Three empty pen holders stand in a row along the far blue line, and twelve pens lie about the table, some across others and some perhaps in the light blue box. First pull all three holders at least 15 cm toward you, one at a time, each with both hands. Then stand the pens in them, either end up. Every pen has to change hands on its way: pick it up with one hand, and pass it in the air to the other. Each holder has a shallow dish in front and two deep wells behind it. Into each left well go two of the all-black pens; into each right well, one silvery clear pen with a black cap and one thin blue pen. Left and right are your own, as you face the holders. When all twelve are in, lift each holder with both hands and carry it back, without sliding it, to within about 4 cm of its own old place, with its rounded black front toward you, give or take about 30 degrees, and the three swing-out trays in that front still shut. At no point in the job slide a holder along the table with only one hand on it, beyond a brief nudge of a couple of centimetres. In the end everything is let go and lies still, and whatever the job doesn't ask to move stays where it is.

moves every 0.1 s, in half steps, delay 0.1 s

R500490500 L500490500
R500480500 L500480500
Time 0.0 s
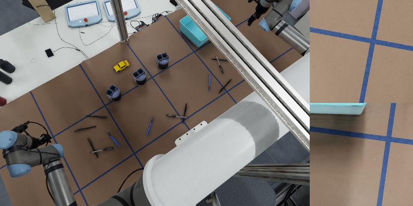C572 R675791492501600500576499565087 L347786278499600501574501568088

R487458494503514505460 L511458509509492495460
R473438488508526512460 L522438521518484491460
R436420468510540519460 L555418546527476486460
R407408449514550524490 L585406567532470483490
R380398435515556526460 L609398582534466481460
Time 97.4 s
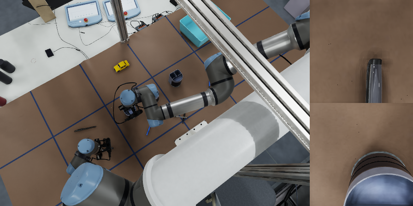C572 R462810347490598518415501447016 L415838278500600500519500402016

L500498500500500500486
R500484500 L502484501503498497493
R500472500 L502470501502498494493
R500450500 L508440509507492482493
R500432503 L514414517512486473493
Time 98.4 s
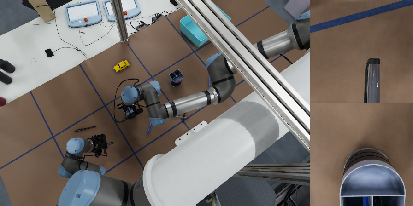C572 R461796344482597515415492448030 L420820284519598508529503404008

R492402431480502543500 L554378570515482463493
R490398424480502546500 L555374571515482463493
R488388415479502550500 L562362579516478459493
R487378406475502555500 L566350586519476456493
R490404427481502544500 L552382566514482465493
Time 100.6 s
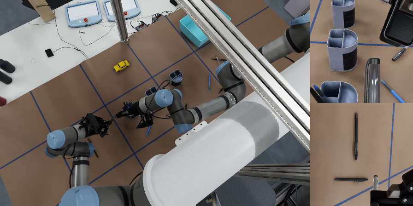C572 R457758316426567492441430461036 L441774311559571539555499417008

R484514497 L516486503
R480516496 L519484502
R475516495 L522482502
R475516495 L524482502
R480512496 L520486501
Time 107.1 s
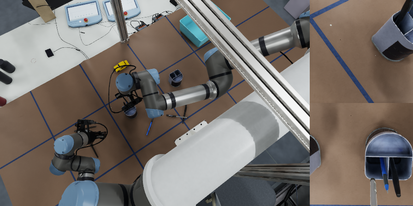C572 R463775354490597520415502447010 L425795297528592529596472496032

L397602327434402536500
L413574345446422533500
L434550378460442527500
L458528419475464518500
L475514451485480511500
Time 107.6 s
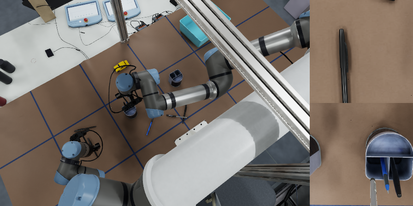C572 R463775354490597520415502447010 L411810273504600505588494548032

L488506474492490506500
L495502488497496503500
L498500493
hold
hold
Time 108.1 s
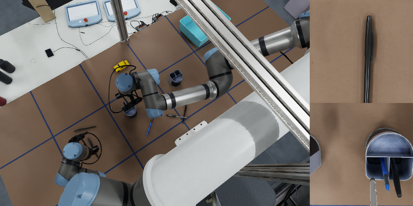C572 R463775354490597520415502447010 L408811269500600500585500553032

hold
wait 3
R501510498 L498510506
R501520498 L494518511
R503530497 L490526515
R504540495 L489530520
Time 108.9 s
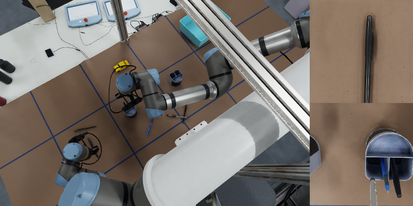C572 R463776354490597520415502447010 L408812269500600500585500553032

R504542495 L488532521
R504544495 L488534521
R505544494 L488534521
R505544494 L486536520
R505544494 L486536520
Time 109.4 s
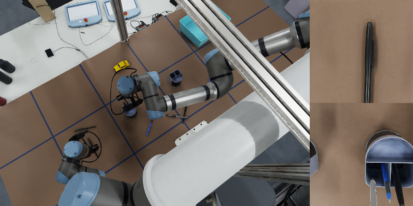C572 R463781353490597520415502447010 L407816272500600500585500553032

R504544495 L486536520500498500500
R504544495 L487534523
R504544495 L487534523
R504544495 L487534523
R504544495 L488536521
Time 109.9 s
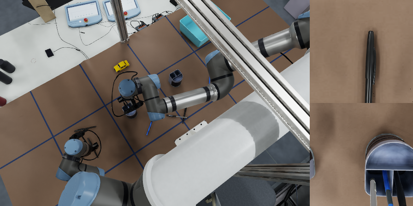C572 R464788352490597520415502447010 L405821275500600500584500554032

R505544494 L488536521
R505544494 L488536521
R504544493 L488536521
R502546494 L488536521
R504546495 L486536520
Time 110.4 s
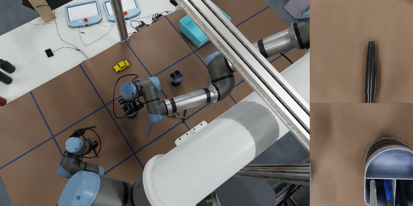C572 R464794351490597520415502447010 L403827278500600500584500554032

R504546495 L488536518
R504544495 L489536517
R505544494 L490538515
R505544494 L493538512
R505544494 L494540511
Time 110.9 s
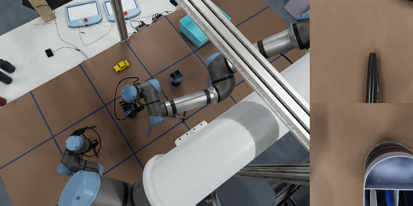C572 R465800351490597520415502447010 L401832280500600500584500554032

R504540495 L496538507
R504538495 L498536506
R503528497 L499526504500498500485
R503520497 L499518502500498500485
R501512498500502500514 L499510502500498500485
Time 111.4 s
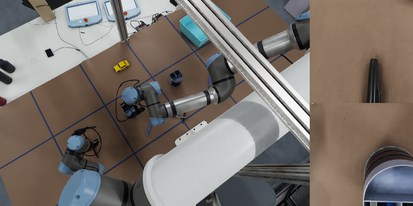C572 R465806350490597520415502447010 L401837281500600500584500554032

R501508498500502500506 L499506502
R500504500500502500506 L499504502500500500488
R500502500500500500506
R500498500 L502502501500500500483
L502500501500500500483
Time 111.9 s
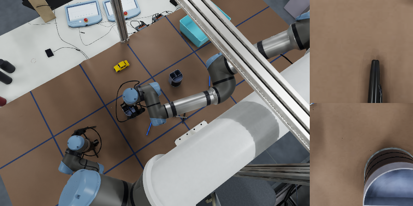C572 R466807350490597520415502448018 L400838281500600501584500555016

L500500500500500500485
R500496500 L500498500500500500487
R499490502 L500492500500500500492
R499486502 L500484500500500500492
R499476502 L502470501504510498492
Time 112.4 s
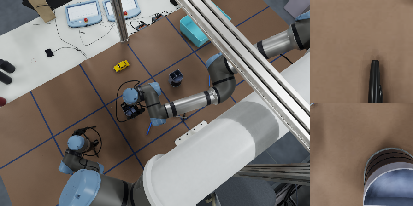C572 R466807349490597520415502447015 L401838282500600501584500555009

R499468502 L502456501510520498492
R499458502 L511442509518534497492
R499450502 L520432517525546495492
R499444502500500503520 L534426525531552494492
R497440500499500504520 L544422534534556494492
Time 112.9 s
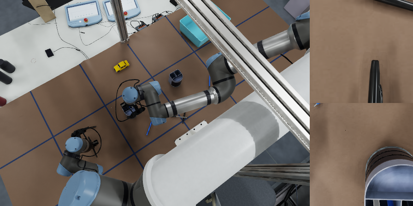C572 R466802350490597520415502447015 L402832283502600507590495544009

R494438492494502513520 L553420539535558492492
R493440486491502521520 L560418544535560492492
R490442471487502528511 L564416545535560492492
R487442456485502534500 L564416545535560492492
R485442446483502536500 L565416546535560492492
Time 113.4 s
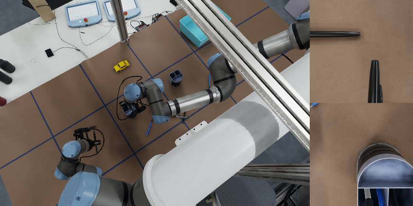C572 R465793348483597517415494448036 L410820289510597522598486513009

R485442436482502537500 L564418545535560492492
R484442432482502537500 L564418545536560494492
R484440432481502539500 L565418546536560494492
R482440431482502540500 L567416548536560494492
R483440429482500540500 L567416548536560494492
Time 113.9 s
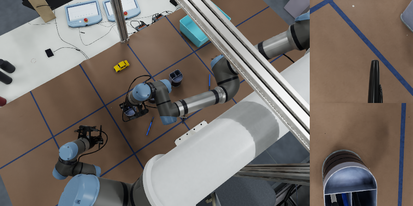C572 R462785339464593509418474450035 L420808296523591534596483480009

R483440429482500540500 L567416548535560492492
R483440429481500539500 L565416546535560492492
R483440429481502539500 L564418545534560494492
R482440431481502539500 L564418545535560495492
R482440431481502539500 L564418545535560495492
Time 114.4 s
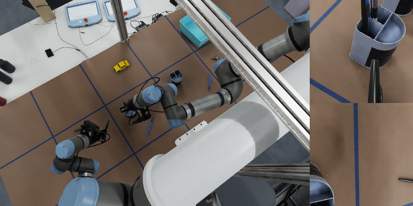C572 R460776328446584501425453453035 L430796303538583541584486448009

R482440431482502537500 L564418545536560494492
R486446439484502538500 L556428539535560492492
R488452446484502538500 L549438532535560492492
R492466462486502530500 L532456521527546496492
R495478475491500521500 L520472514518532497492
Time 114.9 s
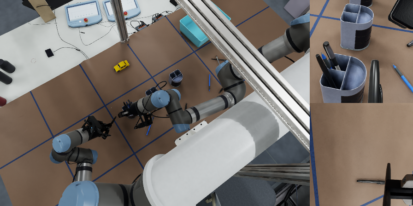C572 R458768319432573495435437458035 L439785309553575541566494425009

R497488487493500512500 L511484506511518499492
R498494493498500506500 L503492503506510499492
R498498496 L500496500
hold
hold
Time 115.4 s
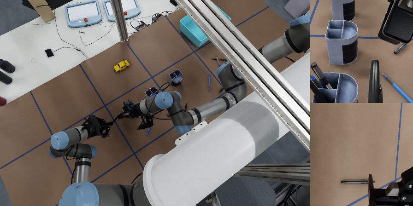C572 R457766316426567493441430461035 L441782311559571539555500416009

hold
hold
hold
R496506499 L505494504
R491510495 L509488505
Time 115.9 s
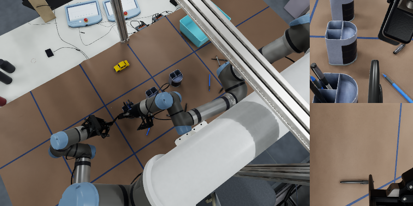C572 R457766316426566493441429461035 L441782311559571539554500416009

R487514494 L515484507
R481514492 L519480505
R477516494 L522478505
R475516495 L523478503
R480512496 L519484502
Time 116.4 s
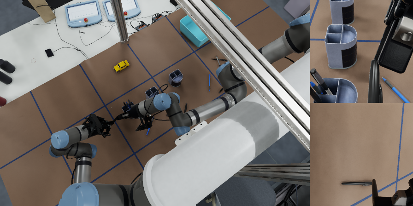C572 R455768316426567493440430461035 L443780311559571539555500416009

R487506497 L514490501
R491500498 L510494500
R494496501499500502465 L506498499
R496496499499500502465 L504500498
R497494500499500502465
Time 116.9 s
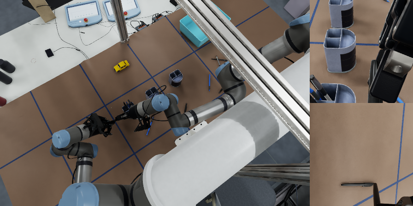C572 R453770315426567493441430461035 L445778312559571539555500416009

R497494500
R497496500500500500473 L500500500
R499498502500500500488
R500500503500500500492 L498500499500500500524
R500500503500500500492 L498500499500500500524
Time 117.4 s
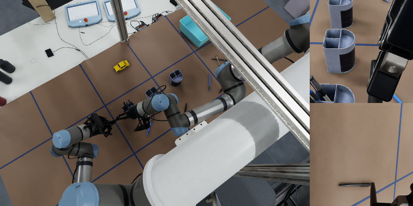C572 R453770315425566492441429461008 L445778312559571539555500416009

R500500503500500500492 L498500499500500500524
L498500499500500500524
R509490508 L489490494500500500519
R518480510 L482480490
R528468516 L472468484
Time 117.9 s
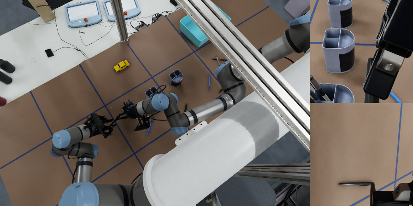C572 R453769315425566492441429461008 L445778311559571539555500416033

R538464523 L465458479
R532472518 L471464481
R524480515 L479472488
R515490507 L488484493
R509498505 L494490498
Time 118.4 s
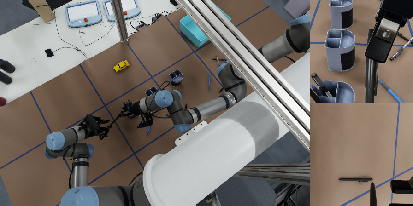C572 R457764318425566492441429461008 L441773309559571539555500416033

R506500502 L498494499
R504502501 L500496500
R503504500
hold
hold
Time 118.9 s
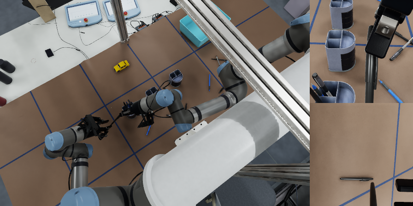C572 R458764318425566492441429461008 L440772309559571539555500416033

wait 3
R492508504502500494492
R473530517511498483492
R450556539522496464492
R430572566532494443492
R427578595540494424492
R442566618541494409492
R467540631536496403492
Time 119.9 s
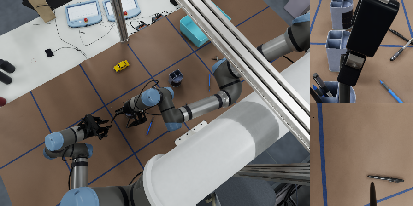C572 R450774325442581500429449452008 L440772309559571539555500416033

R497508632531500403492
R518482619522502414492
R527470593515504435492
R523470560509502455492
R515476536505502475492
